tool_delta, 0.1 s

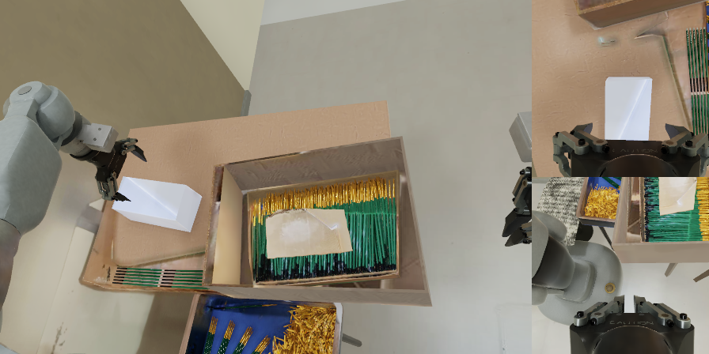R 105 624 176, -34 93 -12, -1 12 99, 14. L -591 663 413, -11 99 4, -28 1 -96, 100. Camera 858, -34 83 45, 92 38 0

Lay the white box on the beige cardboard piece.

R500500500500500500501 L469500528500497501501
